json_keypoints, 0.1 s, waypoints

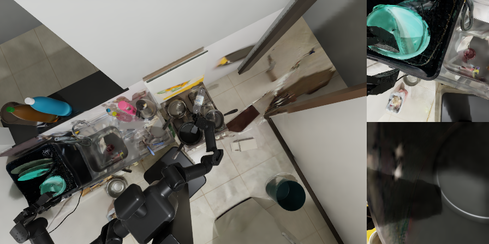R 218 -650 -3, 30 -17 -94, 86 47 19, 61. L 447 518 281, 9 -5 -99, -99 -7 -8, 39. Camera 136 -428 1480, 7 -6 -100, -68 -73 0
{"right": {"points": [182.2, -629.9, 110.3, 182.7, -669.0, -10.2, 252.8, -630.9, 5.0]}, "left": {"points": [436.8, 524.2, 400.4, 418.1, 515.7, 278.6, 476.6, 519.8, 283.5]}}

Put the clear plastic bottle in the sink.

{"right": {"points": [186.7, -632.0, 98.0, 188.1, -671.4, -22.5, 258.6, -633.0, -6.5]}, "left": {"points": [423.7, 524.7, 433.6, 406.7, 516.3, 311.4, 466.2, 520.2, 317.5]}}
